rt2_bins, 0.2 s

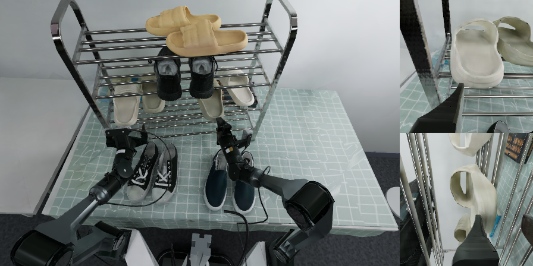R 412 -63 221, 95 31 -10, -9 -6 -99, 52. L 352 280 242, 96 14 -25, 15 -99 2, 95. Camera -113 10 907, 57 1 -82, 5 -100 3

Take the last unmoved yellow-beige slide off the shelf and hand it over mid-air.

0 124 123 129 116 128 127 117 131 115 129 128 128 133 0
